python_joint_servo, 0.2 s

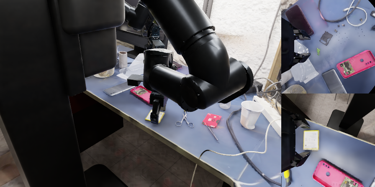R joints 9 -51 62 -132 68 48 76, 147 -179 6, 0 0 -100, 93 37 0, 88. L joints -75 31 -111 -97 0 35 -59, 422 100 57, -1 0 -100, -82 57 0, 53. Camera -393 -602 516, 62 60 -51, 70 -72 0
right.servo_j([0.160, -0.889, 1.085, -2.309, 1.192, 0.834, 1.332])
right.gripper.move(0.088)
left.servo_j([-1.309, 0.541, -1.929, -1.701, -0.008, 0.602, -1.031])
left.gripper.move(0.053)

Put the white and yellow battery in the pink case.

right.servo_j([0.163, -0.886, 1.082, -2.306, 1.191, 0.839, 1.329])
right.gripper.move(0.066)
